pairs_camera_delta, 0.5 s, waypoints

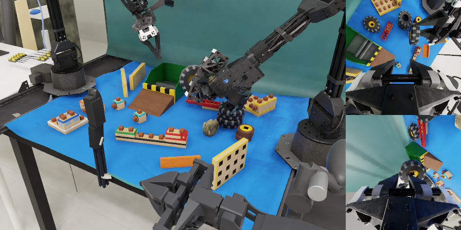R 84 -131 904, -11 -29 95, -53 83 19, 25. L -46 -192 942, 44 84 31, 10 29 -95, 47. Camera 546, 0 -86 -51

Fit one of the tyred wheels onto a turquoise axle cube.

R: position x=+19 y=+6 z=-11 rotation rx=-0.2 ry=-0.4 rz=+0.4 grip=-25 | L: position x=+0 y=+0 z=+0 grip=+1
